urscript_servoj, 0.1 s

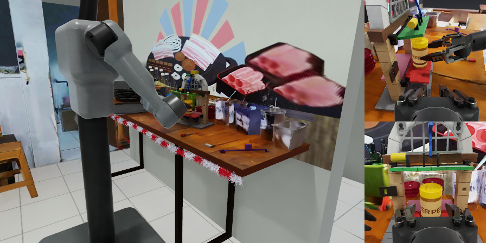R joints -30 61 -43 106 51 -7 58, 560 38 118, 93 24 -26, 25 -97 0, 65. L joints 36 -39 -1 -88 -26 16 59, 502 145 105, 27 -82 -50, -95 -31 0, 25. Camera -308 -1114 399, 57 78 -25, 81 -58 1
servoj([-0.5224, 1.0626, -0.7526, 1.8543, 0.8855, -0.1190, 1.0090]) # right
rq_move(68) # right
servoj([0.6315, -0.6892, -0.0161, -1.5445, -0.4454, 0.2781, 1.0301]) # left
rq_move(184) # left

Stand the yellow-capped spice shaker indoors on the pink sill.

servoj([-0.5116, 1.0745, -0.7470, 1.8295, 0.8880, -0.1136, 0.9959]) # right
rq_move(67) # right
